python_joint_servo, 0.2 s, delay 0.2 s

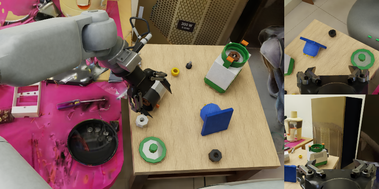R joints -94 69 103 116 26 -29 -76, 304 -467 261, 90 35 -27, 37 -93 2, 97. L joints 149 46 -100 -92 -29 -17 53, 416 11 114, -20 -62 -75, -68 64 -35, 86. Camera 3 205 869, 50 -16 -85, -9 -99 14
right.servo_j([-1.638, 1.212, 1.793, 2.026, 0.460, -0.503, -1.319])
right.gripper.move(0.097)
left.servo_j([2.608, 0.798, -1.748, -1.607, -0.501, -0.299, 0.932])
left.gripper.move(0.086)

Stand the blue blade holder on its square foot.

left.servo_j([2.661, 0.979, -1.771, -1.423, -0.490, -0.450, 0.957])
